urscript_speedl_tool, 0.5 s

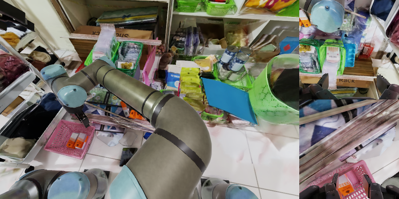R -367 614 228, -1 96 -29, 76 -18 -62, 47. L -415 199 392, 3 84 55, -100 0 6, 87. Camera 750, -3 86 52, 100 3 0

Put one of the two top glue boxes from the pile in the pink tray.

speedl(in_tool([0.128, 0.008, -0.031, 0.13, 0.13, 1.02]), a=5) # right
rq_move(118) # right
speedl(in_tool([0.000, 0.000, 0.000, 0.00, 0.00, 0.00]), a=5) # left
rq_move(1) # left
